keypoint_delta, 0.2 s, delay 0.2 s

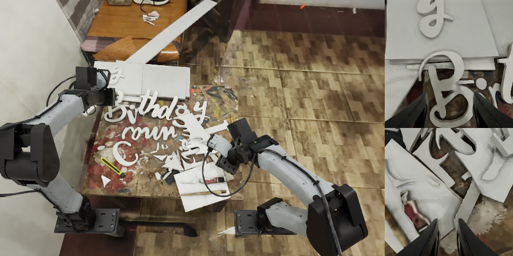R 110 806 301, -42 90 13, 47 9 88, 22. L -327 767 567, 5 78 63, 100 -1 -7, 50. Camera 883, 1 88 48, 100 -1 0

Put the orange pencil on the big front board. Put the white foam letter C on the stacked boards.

R516495575536517519577517492 L537512378453492522471495488
